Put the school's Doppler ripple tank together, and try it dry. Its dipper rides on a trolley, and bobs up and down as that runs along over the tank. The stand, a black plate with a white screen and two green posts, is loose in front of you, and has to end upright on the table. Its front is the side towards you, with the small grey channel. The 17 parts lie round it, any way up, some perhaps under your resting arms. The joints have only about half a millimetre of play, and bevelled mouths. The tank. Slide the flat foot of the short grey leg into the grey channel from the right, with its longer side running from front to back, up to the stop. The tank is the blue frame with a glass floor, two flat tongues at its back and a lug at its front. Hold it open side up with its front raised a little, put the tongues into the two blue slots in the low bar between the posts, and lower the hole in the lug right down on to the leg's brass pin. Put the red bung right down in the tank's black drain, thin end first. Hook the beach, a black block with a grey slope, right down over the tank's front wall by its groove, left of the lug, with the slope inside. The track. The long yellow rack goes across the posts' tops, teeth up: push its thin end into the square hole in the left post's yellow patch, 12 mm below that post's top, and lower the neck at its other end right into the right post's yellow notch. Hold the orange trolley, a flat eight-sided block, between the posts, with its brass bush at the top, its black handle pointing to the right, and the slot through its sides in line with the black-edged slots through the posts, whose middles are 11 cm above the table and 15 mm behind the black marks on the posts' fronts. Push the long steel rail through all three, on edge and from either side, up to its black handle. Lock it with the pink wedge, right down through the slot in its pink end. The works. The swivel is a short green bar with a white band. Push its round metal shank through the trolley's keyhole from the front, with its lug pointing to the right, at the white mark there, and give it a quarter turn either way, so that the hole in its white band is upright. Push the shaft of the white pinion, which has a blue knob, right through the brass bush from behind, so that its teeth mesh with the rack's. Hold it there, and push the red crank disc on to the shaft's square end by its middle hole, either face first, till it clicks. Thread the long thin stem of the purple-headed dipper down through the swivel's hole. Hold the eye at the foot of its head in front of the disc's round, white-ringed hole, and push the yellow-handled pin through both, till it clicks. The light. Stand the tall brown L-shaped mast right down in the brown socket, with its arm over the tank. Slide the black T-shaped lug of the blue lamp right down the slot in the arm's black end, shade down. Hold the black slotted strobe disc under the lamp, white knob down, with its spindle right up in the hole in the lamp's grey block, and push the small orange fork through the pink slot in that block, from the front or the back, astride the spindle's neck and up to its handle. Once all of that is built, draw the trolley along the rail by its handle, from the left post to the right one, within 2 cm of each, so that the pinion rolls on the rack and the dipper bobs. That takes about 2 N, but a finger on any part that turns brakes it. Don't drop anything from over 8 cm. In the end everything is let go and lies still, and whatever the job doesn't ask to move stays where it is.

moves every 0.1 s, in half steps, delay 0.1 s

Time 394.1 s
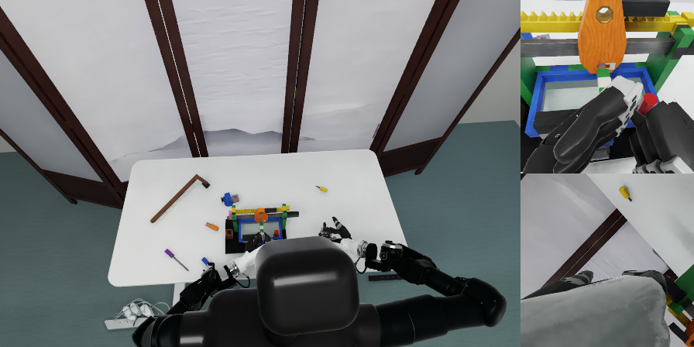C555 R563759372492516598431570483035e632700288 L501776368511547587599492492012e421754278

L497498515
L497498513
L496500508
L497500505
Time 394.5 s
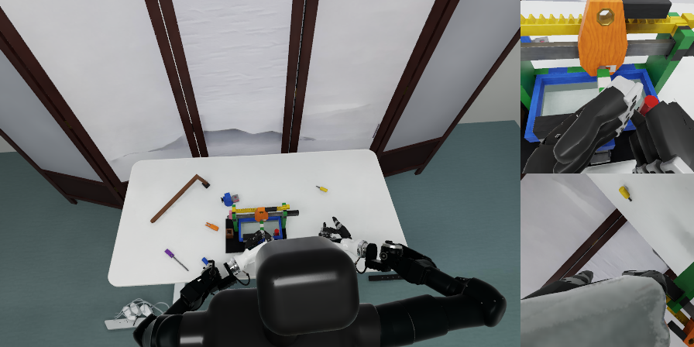C555 R563759372492516598431570483035e632700288 L501776370511547587599492491012e421754279

L497498503
L497498503
L495500504
L497500503
L497498503
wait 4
L500500500504498499493
L503500497507496499493
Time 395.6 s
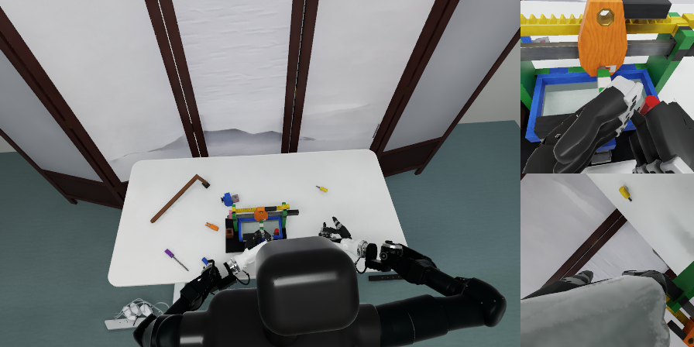C555 R563759372492516598431570483035e632700288 L500776370511547588599492492012e421754279

L503502497506502501493
L502504499506510501493
L500500500498508501493
L503496500490502500493
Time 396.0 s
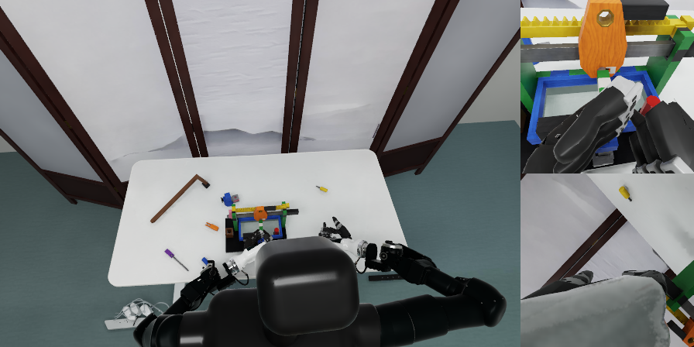C555 R563759372492516598431570483035e632700288 L500776371512544589599492490012e421754279

L506496501493494501493
L507500499497490500493
L509504498504490499493
L509506498510492502493
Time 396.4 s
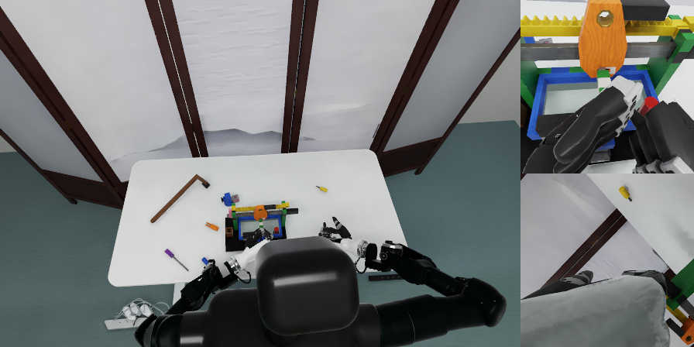C555 R563759372492516598431570483035e632700288 L500775371508547588600492495012e422755279

L504508499511500501493
L502508499510508500493
L502506499506508501493
L502504496
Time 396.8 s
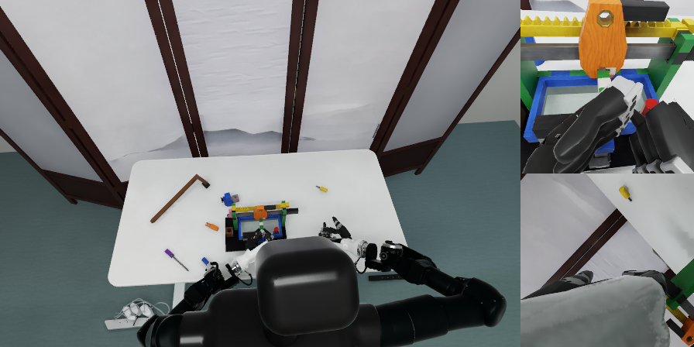C555 R563759372492516598431570483035e632700288 L501776372508541591600492495012e423756279

L502504496
L505504496
L505504496
L505504496
L503504495
L503504495
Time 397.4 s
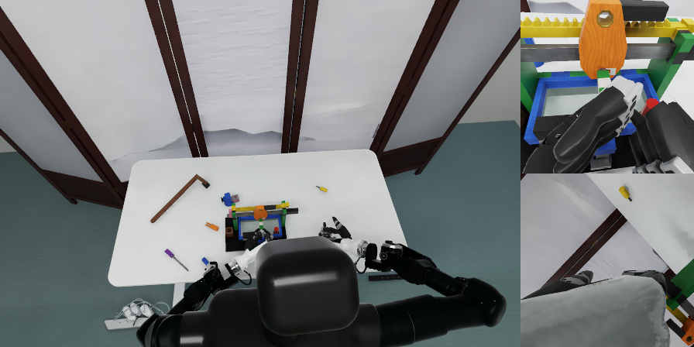C555 R563759372492516598431570483035e632700288 L500776372508541591600492494012e423755279

L503504497
L502504499
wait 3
L498498501494500499493
L498496504490502500493
L497498503493502501493
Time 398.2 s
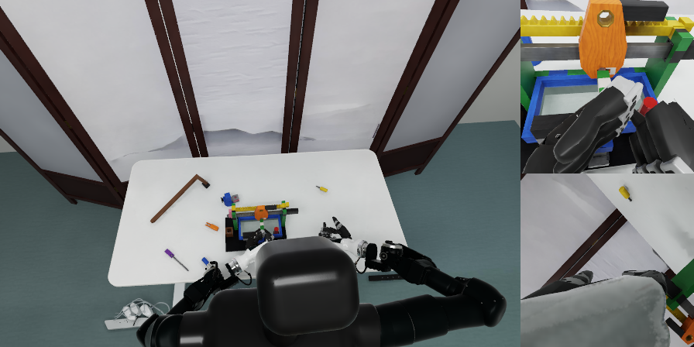C555 R563759372492516598431570483035e632700288 L501776371510543590599492493012e423755279

L495500504
L495500504
L495500504
L494500502
L494500502
L495500504
L495500504
L497500503
L497500503
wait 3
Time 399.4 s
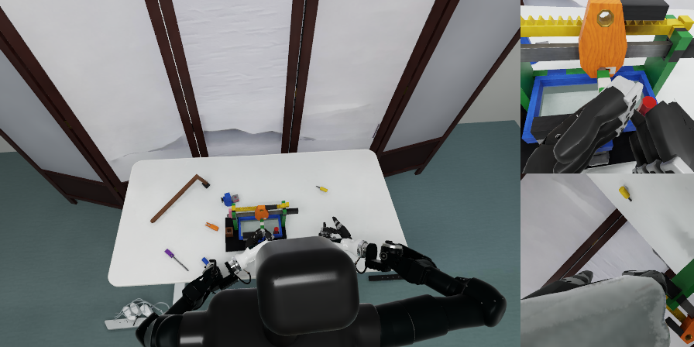C555 R563759372492516598431570483035e632700288 L501776371510545589599492492012e422755280

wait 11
L500498500506498501492
L502498499510496502492
L503500497508502501492
L503500497509510498492
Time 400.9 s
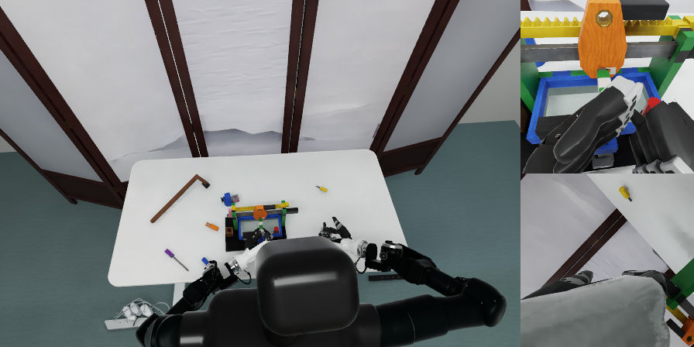C555 R563759372492516598431570483035e632700288 L500776372508542590600494494012e423755280

L506494498499508498492
L507490499490502500492
L513490497494498499492
L513492497499492498492
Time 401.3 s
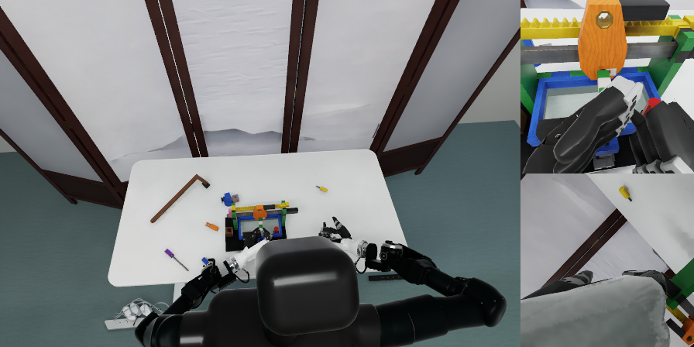C555 R563759372492516598431570483035e632700288 L500776373510544589600493493012e422755280

L513496497504490499492
L513500497512494498492
L509502498513502500492
L506502498512508498492
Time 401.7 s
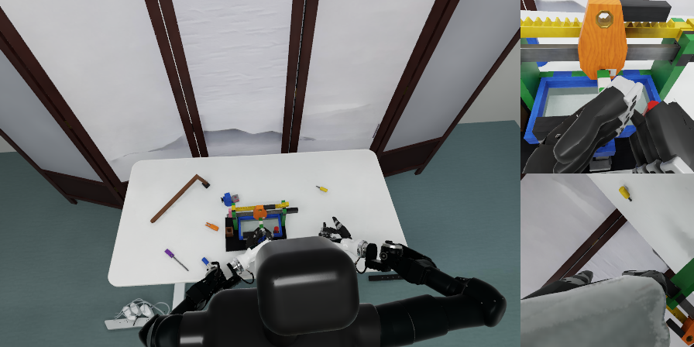C555 R563759372492516598431570483035e632700288 L500776373504541591600494498012e425756279

L506500498507508499492
L506498495
L508498494
L508498494
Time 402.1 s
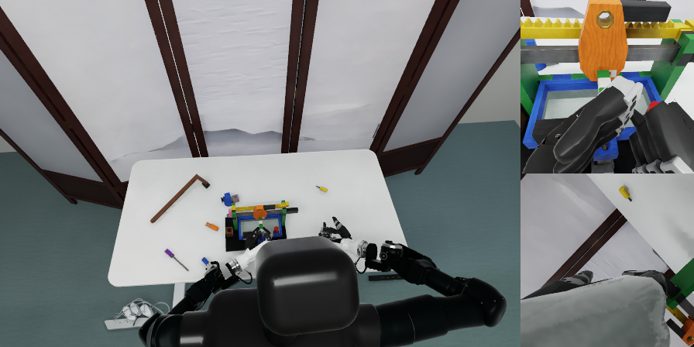C555 R563759372492516598431570483035e632700288 L500777373506538592600493496012e424756280

L509496492
L511496494
L509498495
L505498496
L503498497
L503498497
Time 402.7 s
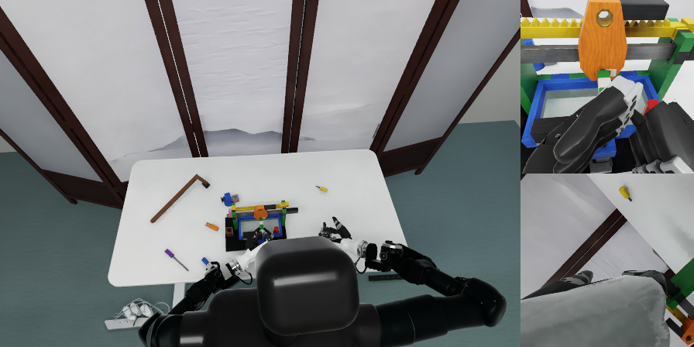C555 R563759372492516598431570483035e632700288 L501776373507537592600494495012e424756280

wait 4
L501496502494502499492
L500494503490502500492
L498496504
L494498505
L494500505
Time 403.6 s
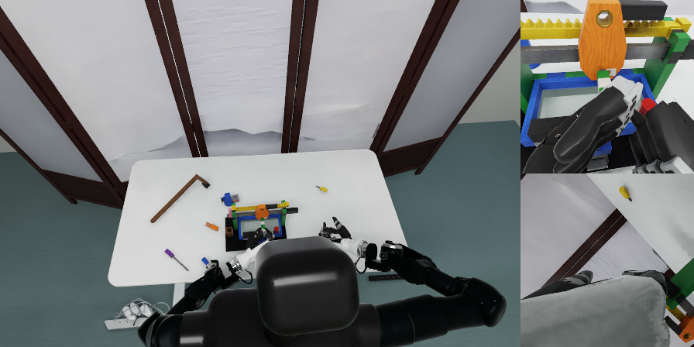C555 R563759372492516598431570483035e632700288 L502776372509541591600493493012e424755280

L492500506
L492500506
L494500505
L494500505
L494500505
L495500504
L497500503
L497500503
L497500503
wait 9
L500500500504498499492
L502500499508496501492
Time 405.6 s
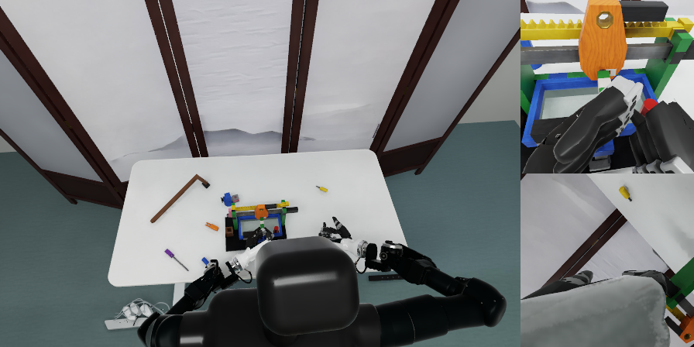C555 R563759372492516598431570483035e632700288 L501776373508541591600494494012e424755280

L507498496506498501492
L509498495
L508500494
L508500494
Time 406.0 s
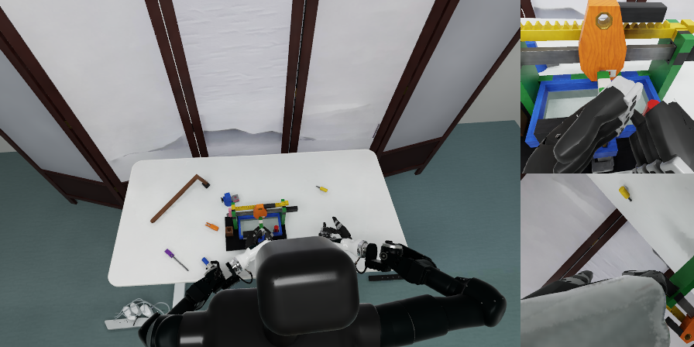C555 R563759372492516598431570483035e632700288 L500776374505538592600495496012e424756280

L508500494
L506500495
L505500496
L505500496
L505500496
L503500497
